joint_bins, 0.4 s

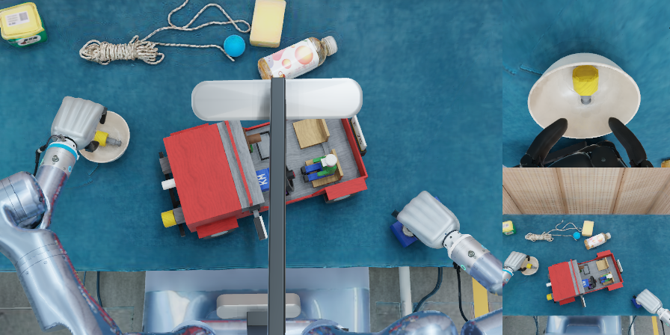R joints 22 -69 -12 -82 -107 62 -15, 247 -319 48, -25 24 -94, 70 71 0, 13, tips -28 100 106, -50 111 130, -53 87 95, -55 85 65, -70 83 53. L joints -61 -80 36 -79 43 70 -4, 443 339 82, -4 -37 -93, 97 -25 6, 40, tips 23 97 120, 45 126 140, 38 76 82, 48 75 63, 62 70 51. Camera 49 14 1346, 25 0 -97, 0 -100 0

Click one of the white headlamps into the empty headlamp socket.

137 152 129 101 131 127 141 0 128 128 128 128 128 128 128 128 128 128 128 128 128 128 128 106 154 109 79 122 121 132 122 128 128 128 128 128 128 128 128 128 128 128 128 128 128 128
